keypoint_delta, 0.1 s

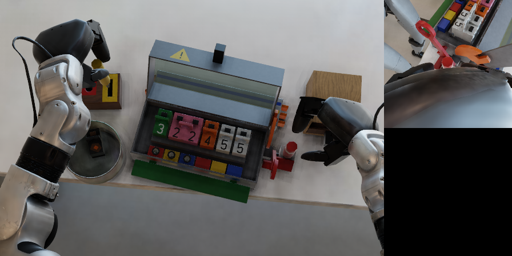R 180 934 270, -67 71 -19, -27 1 96, 36, tips -30 59 135, -30 99 127, -56 38 53. L -141 864 372, 52 85 1, -2 0 100, 13, tips 28 72 126, 28 92 123, 58 42 50. Camera 1020, 0 95 30, 100 0 0

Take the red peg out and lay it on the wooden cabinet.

R495506498501500494498500508t500501500i500499500 L500500500500500487500500513m500500500
